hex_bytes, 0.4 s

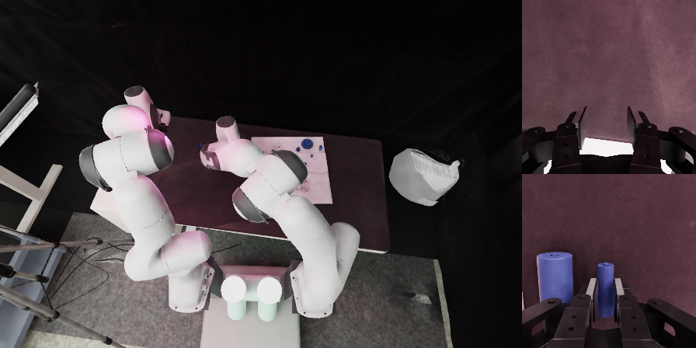R -119 1163 666, 1 100 -1, -100 1 -3, 13. L -457 1088 747, 0 100 1, 2 1 -100, 36. Camera 1209, 2 88 47, 100 -2 0

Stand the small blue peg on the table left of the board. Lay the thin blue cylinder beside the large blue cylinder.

7F57FC8758017FD7FBFFF7FE7F580181280681592D
